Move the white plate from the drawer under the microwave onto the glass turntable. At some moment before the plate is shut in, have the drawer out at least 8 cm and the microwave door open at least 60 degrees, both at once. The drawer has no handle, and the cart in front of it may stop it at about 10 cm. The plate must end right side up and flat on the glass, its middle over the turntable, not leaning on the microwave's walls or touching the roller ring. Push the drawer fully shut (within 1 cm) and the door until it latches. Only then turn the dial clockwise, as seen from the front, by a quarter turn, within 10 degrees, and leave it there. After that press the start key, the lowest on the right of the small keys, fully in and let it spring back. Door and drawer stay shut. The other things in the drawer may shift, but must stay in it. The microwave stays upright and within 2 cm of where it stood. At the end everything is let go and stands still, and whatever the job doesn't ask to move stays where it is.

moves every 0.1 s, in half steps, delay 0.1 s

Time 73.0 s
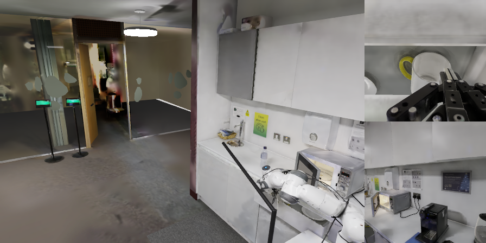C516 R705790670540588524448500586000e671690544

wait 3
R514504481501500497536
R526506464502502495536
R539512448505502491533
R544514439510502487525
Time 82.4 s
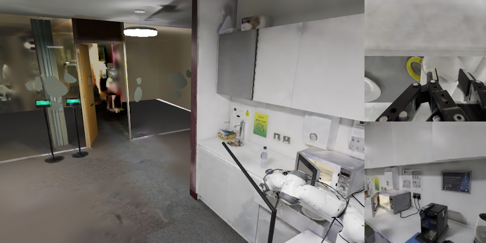C516 R708793665539588528446498584036e669689541

R498492516496506495500
R498492516496506495500
R496490517496506495500
R498492516496506495500
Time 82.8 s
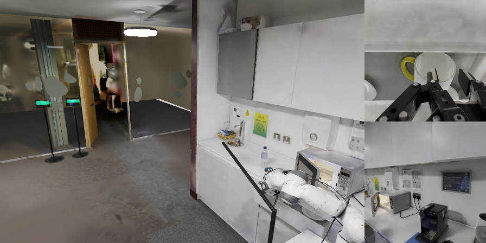C516 R706792667537589527446497584036e670689542

R500492515495506493500
R501492513497506493500
R504494509497506493500
R509498505499506492500
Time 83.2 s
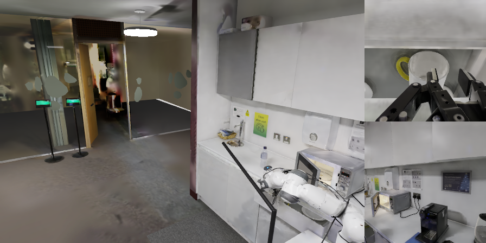C516 R704790669536590526446497584036e671689544

R512500502498506490500
R513500499498506490500
R513500499498506490500
R513500499498508490500
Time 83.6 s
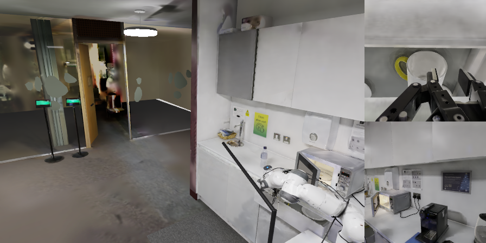C516 R704790670536590526445497584036e671689544

R512500502499506492500
R509500505500504494500
R506502504
R503502503
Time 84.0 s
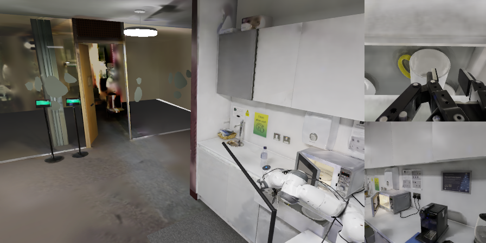C516 R705790670539589524447500585036e671690544

hold
hold
hold
R499496498
